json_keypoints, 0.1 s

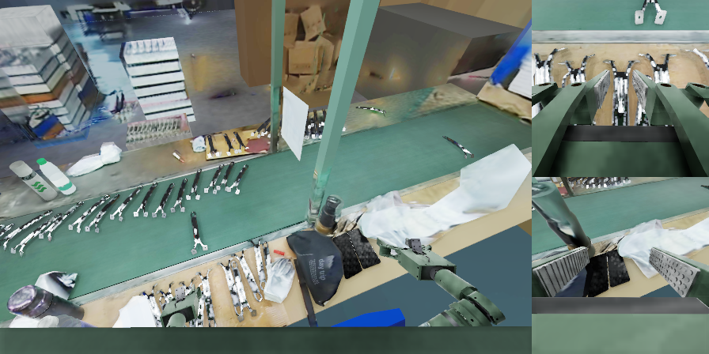R 491 -426 215, 75 -1 -66, -2 -100 0, 85. L 390 294 31, 58 21 -79, 35 -94 0, 36. Base. Camera 114 1 938, 68 0 -73, 0 -100 0
{"right": {"points": [400.6, -424.2, 293.6, 492.2, -373.2, 215.0, 490.2, -478.4, 214.8]}, "left": {"points": [321.2, 268.3, 125.8, 400.0, 267.7, 31.1, 380.6, 320.2, 31.1]}, "base": [0.0, 0.0, 0.000]}

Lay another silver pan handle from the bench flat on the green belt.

{"right": {"points": [400.7, -424.2, 293.7, 492.2, -373.1, 215.0, 490.3, -478.3, 214.8]}, "left": {"points": [321.3, 268.3, 125.8, 399.8, 268.2, 31.1, 380.8, 319.7, 31.1]}, "base": [-0.1, 0.0, 0.000]}
